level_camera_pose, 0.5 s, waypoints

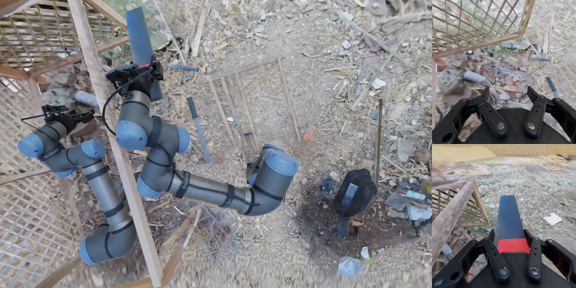R -323 675 212, -16 59 79, 98 -1 20, 70. L -731 910 72, -1 88 48, 100 1 1, 88. Camera 1341, -12 99 -8, 99 12 0
R419669303484559579598499520070 L317728268499588548600501501088

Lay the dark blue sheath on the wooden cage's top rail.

R398657292478558578596500527030
